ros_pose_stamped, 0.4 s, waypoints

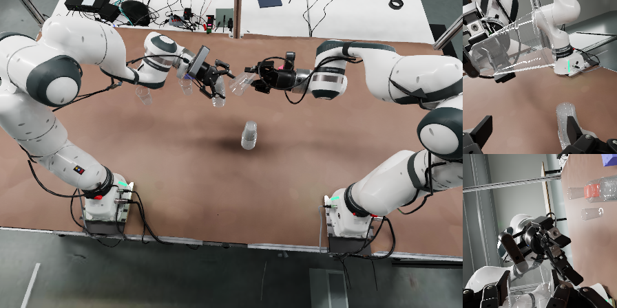R 380 -45 367, 11 99 -5, -13 -4 -99, 54. L 371 15 296, -31 -89 -34, -87 41 -26, 90. Camera -266 -20 1124, 39 1 -92, 7 -100 1
right_pose: {position: {x: 0.3804, y: -0.0446, z: 0.3674}, orientation: {x: -0.720, y: 0.085, z: 0.006, w: 0.689}}
right_gripper: {position: 0.0539}
left_pose: {position: {x: 0.3707, y: 0.0149, z: 0.2958}, orientation: {x: 0.374, y: -0.728, z: 0.394, w: 0.418}}
left_gripper: {position: 0.0896}

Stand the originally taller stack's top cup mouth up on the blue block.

right_pose: {position: {x: 0.3780, y: -0.0395, z: 0.3693}, orientation: {x: -0.669, y: 0.268, z: 0.180, w: 0.670}}
right_gripper: {position: 0.0537}
left_pose: {position: {x: 0.3774, y: 0.0405, z: 0.3592}, orientation: {x: 0.358, y: -0.730, z: 0.415, w: 0.408}}
left_gripper: {position: 0.0898}
